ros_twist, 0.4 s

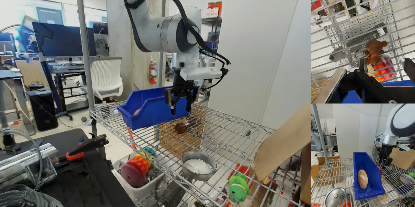R 651 139 93, 1 0 -100, -98 21 -1, 65. Camera 231 -254 333, 56 75 -35, 80 -59 3

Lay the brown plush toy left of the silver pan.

twist: {linear: {x: 0.000, y: -0.001, z: 0.001}, angular: {x: 0.00, y: 0.00, z: 0.00}}
gripper: {position: 0.065}
